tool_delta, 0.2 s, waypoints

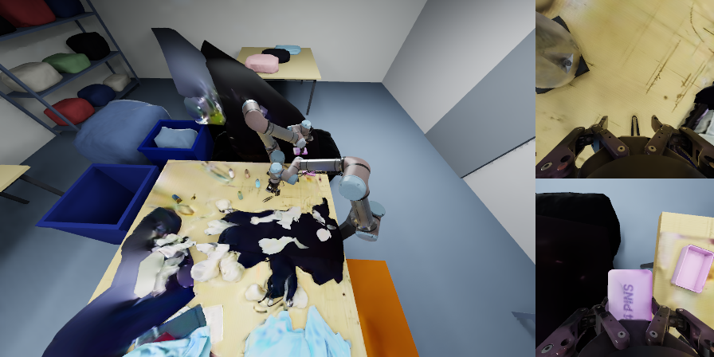R 312 1060 1068, 0 100 0, 6 0 -100, 80. L 46 1098 639, -4 100 -3, 46 -1 -89, 87. Camera 1152, 0 82 57, 100 0 0

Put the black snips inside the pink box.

R500500500500500500485 L428521501500506493501
